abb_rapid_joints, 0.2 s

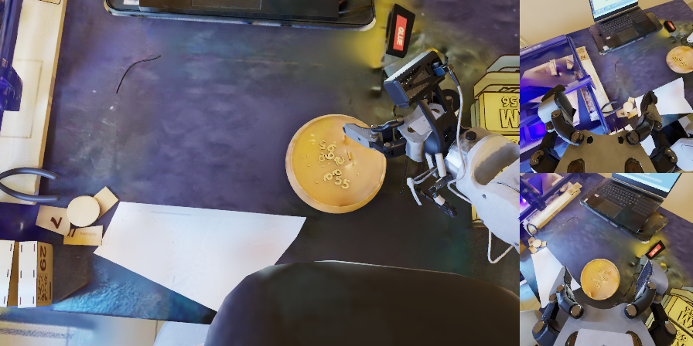R joints -58 -34 56 -124 -24 6 45, 442 -103 222, 58 63 -52, 68 -72 -12, 120. L joints 104 -52 -145 -122 11 -32 -77, 358 440 311, 77 -32 -56, -40 -92 -2, 120. Camera 176 38 991, 19 2 -98, 8 -100 0
T_ROB_R: MoveAbsJ [-57.7,-33.9,55.7,-123.5,-24.2,5.8,44.7], vmax, fine, tool0;
T_ROB_R: g_MoveTo 120.2;
T_ROB_L: MoveAbsJ [103.7,-52.0,-145.1,-121.6,10.7,-31.8,-77.3], vmax, fine, tool0;
T_ROB_L: g_MoveTo 120.2;

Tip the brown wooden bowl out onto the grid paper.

T_ROB_R: MoveAbsJ [-51.2,-33.7,43.5,-123.0,-23.6,6.0,40.8], vmax, fine, tool0;
